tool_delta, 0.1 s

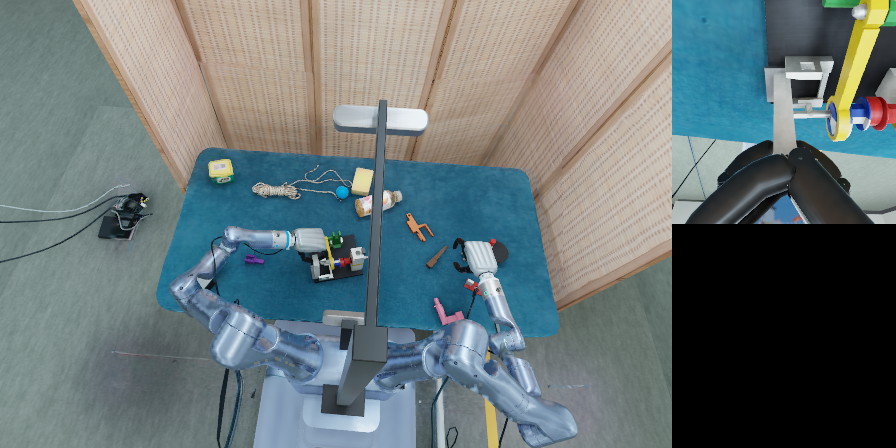R 393 1100 479, -68 68 27, -1 -37 93, 40, tips -33 97 115, -52 127 136, -52 87 95, -55 85 65, -70 83 53. L -49 1195 503, 14 86 -49, 98 -4 21, 17, tips 19 101 111, 44 112 136, 38 76 82, 48 74 63, 62 70 51. Camera 1297, 2 88 47, 100 -2 0

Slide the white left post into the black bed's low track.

R500500500500500500504t500500499i500499500 L500507500500500500483t500500500l500500500
